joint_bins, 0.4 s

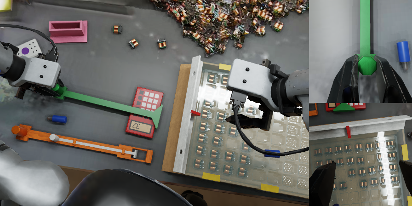R joints -90 -52 74 9 39 26 66, 300 -47 142, -11 48 -87, 98 20 -1, 79. L joints -59 99 -111 23 -50 -42 -48, 169 295 41, 12 -53 -84, -97 -24 1, 18. Camera 100 17 724, 20 11 -97, 47 -88 0

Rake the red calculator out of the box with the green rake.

128 128 128 128 128 128 128 255 123 139 131 120 122 127 117 0
